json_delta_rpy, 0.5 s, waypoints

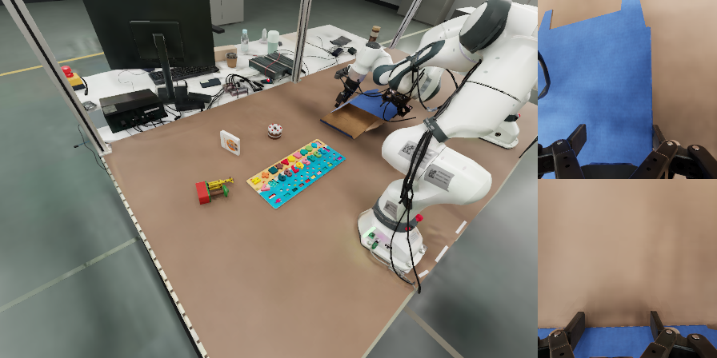R 630 -30 7, 19 2 -98, 11 -99 0, 80. L 362 -37 104, 33 -22 -92, -94 -11 -31, 80. Camera -58 1153 752, 48 -46 -75, -63 -77 8

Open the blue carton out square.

{"right": {"position": {"x": -3.6, "y": 0.3, "z": -3.9}, "rotation": {"roll": -0.6, "pitch": 7.1, "yaw": 0.1}}, "left": {"position": {"x": 2.9, "y": 0.2, "z": 3.3}, "rotation": {"roll": -0.4, "pitch": 0.4, "yaw": -0.6}, "grip": 0.91}}
